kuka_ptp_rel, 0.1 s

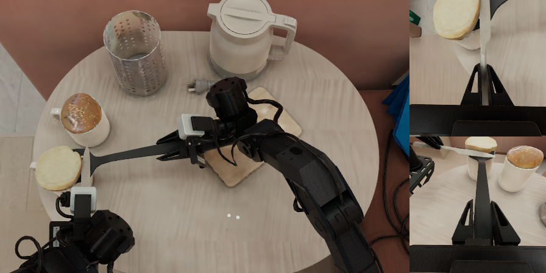R joints 34 142 -100 0 58 -41, 371 95 108, -17 92 -35, 98 19 1, 25. L joints -45 83 -34 18 38 -36, 228 246 120, 62 23 -75, 6 -97 -24, 11. Camera 73 9 1004, 34 0 -94, 1 -100 0

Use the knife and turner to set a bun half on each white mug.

R: PTP_REL {A1 -1.22, A2 -0.34, A3 0.53, A4 1.26, A5 0.93, A6 -1.71}
R: GRIP(0.0)
L: PTP_REL {A1 -0.06, A2 0.07, A3 0.10, A4 -0.12, A5 -0.01, A6 -0.07}
L: GRIP(0.0)
